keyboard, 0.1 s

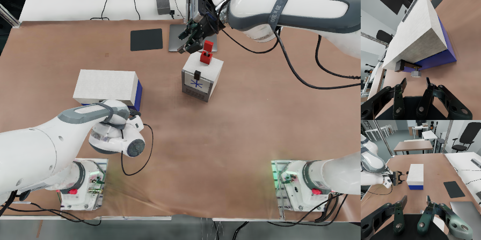R -10 542 478, -71 70 0, 3 3 100, 58. L -359 828 291, -56 62 55, 72 69 -4, 57. Camera 933, -2 95 31, 100 2 0

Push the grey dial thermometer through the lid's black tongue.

R> x1 L> d1 r1 s2
